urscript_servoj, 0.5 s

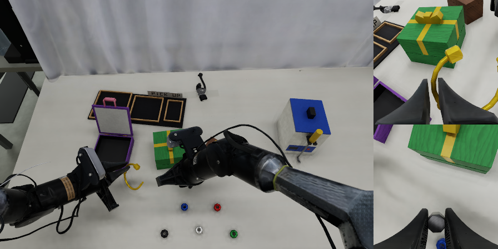R joints 43 114 -75 20 34 4, 304 44 81, 15 40 -90, 44 -85 -30, 15. L joints 11 105 -24 65 -54 -1, 319 190 82, 61 -63 -48, -78 -58 -22, 4. Camera 75 18 655, 56 3 -83, 5 -100 0
servoj([0.7420, 1.9928, -1.3028, 0.3469, 0.5849, 0.0761]) # right
rq_move(216) # right
servoj([0.1859, 1.8320, -0.4146, 1.1414, -0.9418, -0.0224]) # left
rq_move(244) # left

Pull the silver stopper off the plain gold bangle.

servoj([0.7658, 1.9979, -1.0169, -0.0338, 0.2305, 0.0342]) # right
rq_move(225) # right
servoj([0.1859, 1.8320, -0.4146, 1.1414, -0.9412, -0.0202]) # left
rq_move(255) # left
